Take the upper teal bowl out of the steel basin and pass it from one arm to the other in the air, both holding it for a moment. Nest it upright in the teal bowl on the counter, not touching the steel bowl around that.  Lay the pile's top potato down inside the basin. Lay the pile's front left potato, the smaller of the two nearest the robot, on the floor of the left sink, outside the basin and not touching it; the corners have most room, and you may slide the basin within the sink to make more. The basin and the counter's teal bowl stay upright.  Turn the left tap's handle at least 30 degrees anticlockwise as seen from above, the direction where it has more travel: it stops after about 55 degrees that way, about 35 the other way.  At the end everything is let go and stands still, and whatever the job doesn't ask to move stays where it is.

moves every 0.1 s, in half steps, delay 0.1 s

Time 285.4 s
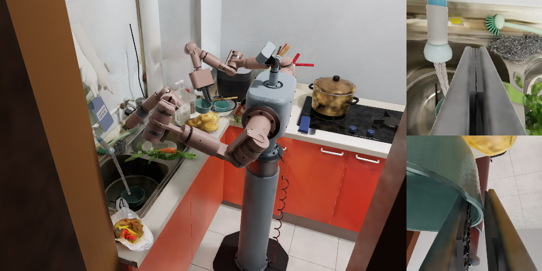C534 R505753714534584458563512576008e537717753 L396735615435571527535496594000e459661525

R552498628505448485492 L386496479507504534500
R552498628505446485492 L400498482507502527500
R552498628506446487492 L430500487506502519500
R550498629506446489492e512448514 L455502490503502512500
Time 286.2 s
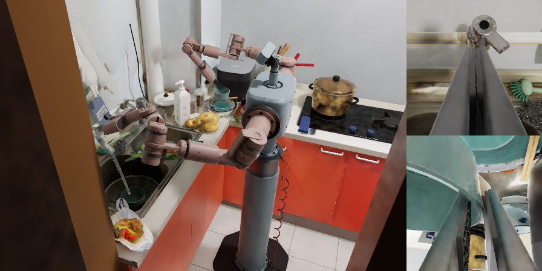C534 R524755763564577502491505599008e540698758 L370733611420550533538500592000e453676517

R509534548
R505530535
R503516518
R502504506
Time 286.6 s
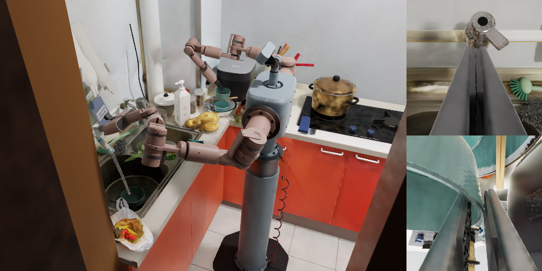C534 R526761772564577503490504599008e542699760 L370734611420550533538500592000e453677517

hold
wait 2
R499526498 L483514507
R498552494 L467528513
R500562494 L470532521
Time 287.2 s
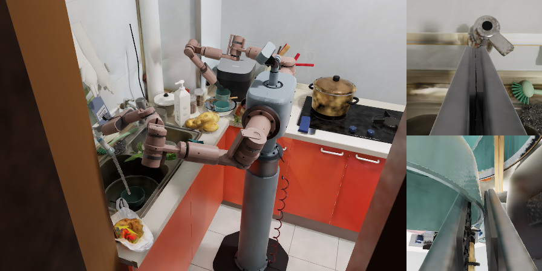C534 R526764773564577503491503600008e542700760 L367735612420549533537499593000e452678518

R501560497 L477528524
R500548500 L493516531
R499538498 L505504535
R501528497 L503496535
